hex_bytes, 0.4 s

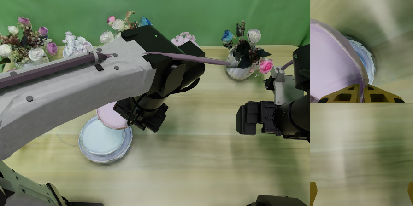R 247 457 188, 2 97 25, 100 1 -9, 93. L -49 465 213, -25 96 12, 84 28 -47, 2. Camera 589, -1 88 48, 100 1 0

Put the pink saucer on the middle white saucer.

80080080080080080000D65E73382C7F87E878CFFF
